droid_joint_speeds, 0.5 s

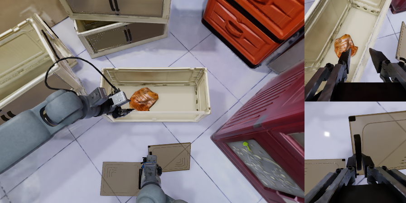R joints -53 62 -40 102 77 -21 67, 287 -30 88, 37 4 -93, 11 -99 0, 13. L joints 18 -41 35 -95 -41 42 24, 507 74 275, 29 -51 -81, -87 -50 1, 39. Camera 323 -36 1016, 27 3 -96, 9 -100 0

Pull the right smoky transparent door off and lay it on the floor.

[0.23, 0.23, 0.12, -0.35, 1.25, -0.46, 0.53, 1.00, 0.20, 0.18, -0.08, -0.35, -1.31, -0.14, -1.69, 0.61]
